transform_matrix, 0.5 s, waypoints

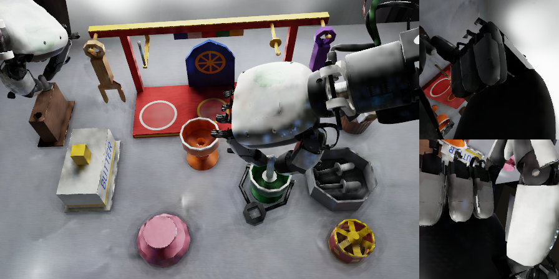R 404 -41 83, -45 16 -88, -35 -94 1, 8, tips 44 90 65, 45 55 70, 27 74 5, 40 74 -9, 51 73 -27. L 583 316 73, -13 -23 -97, 86 -50 0, 8, tips 36 -89 66, 34 -54 68, 12 -75 5, 24 -76 -10, 38 -78 -26. Camera 168 25 491, 56 3 -82, -2 -100 -5
right matrix: 0.821 -0.352 -0.449 0.404 -0.314 -0.936 0.161 -0.041 -0.477 0.009 -0.879 0.083; gripper: 0.008; thumb: 0.044 0.090 0.065; index: 0.045 0.055 0.070; middle: 0.027 0.074 0.005; ring: 0.040 0.074 -0.009; little: 0.051 0.073 -0.027
left matrix: 0.487 0.864 -0.129 0.583 0.834 -0.503 -0.228 0.316 -0.261 0.003 -0.965 0.073; gripper: 0.008; thumb: 0.036 -0.089 0.066; index: 0.034 -0.054 0.068; middle: 0.012 -0.075 0.005; ring: 0.024 -0.076 -0.010; little: 0.038 -0.078 -0.026

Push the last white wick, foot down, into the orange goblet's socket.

right matrix: 0.825 -0.345 -0.448 0.404 -0.311 -0.938 0.150 -0.044 -0.472 0.016 -0.881 0.066; gripper: 0.000
left matrix: 0.487 0.864 -0.128 0.583 0.833 -0.504 -0.229 0.316 -0.262 0.005 -0.965 0.073; gripper: 0.000
